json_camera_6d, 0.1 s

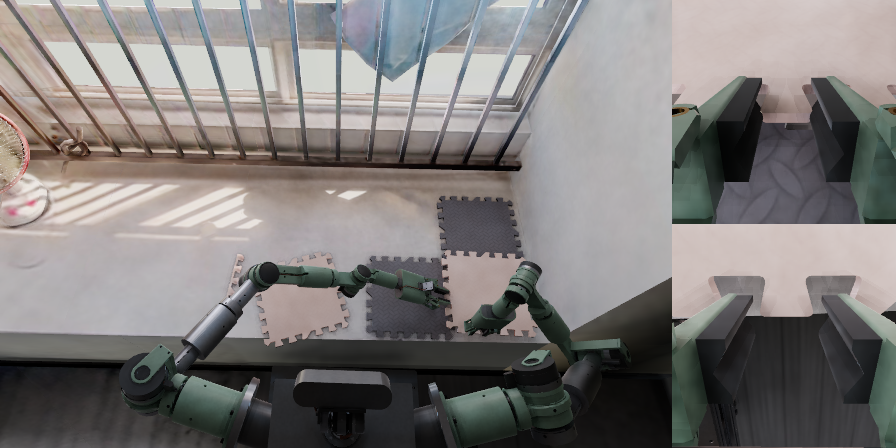R 459 349 1315, 0 51 86, 100 5 -4, 33. L 369 249 1382, 87 30 40, -6 86 -51, 24. Camera 1380, -1 -51 -86
{"right": {"position": [0.459, 0.349, 1.315], "rotation": [0.064, -0.859, 0.509, 0.998, 0.053, -0.036], "gripper": 0.033}, "left": {"position": [0.369, 0.249, 1.382], "rotation": [0.495, -0.421, -0.760, -0.057, 0.857, -0.512], "gripper": 0.024}}

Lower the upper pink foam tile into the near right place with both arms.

{"right": {"position": [0.460, 0.351, 1.320], "rotation": [0.058, -0.857, 0.512, 0.998, 0.050, -0.029], "gripper": 0.034}, "left": {"position": [0.369, 0.249, 1.382], "rotation": [0.494, -0.422, -0.760, -0.056, 0.857, -0.512], "gripper": 0.000}}
